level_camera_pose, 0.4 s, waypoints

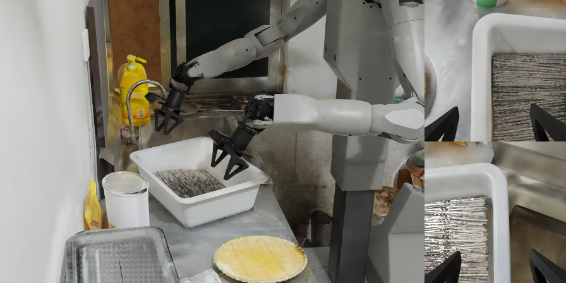R -176 718 1903, -39 84 -38, -48 17 86, 66. L 25 720 1568, -53 84 -12, -49 -18 85, 70. Base. Camera 910, 0 37 93, 100 0 0
R456680726461584462452517586066 L506680642447584488451482585070 B500500500

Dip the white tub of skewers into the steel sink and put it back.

R457679724462584461451518585066 L506680641447584487451482585070
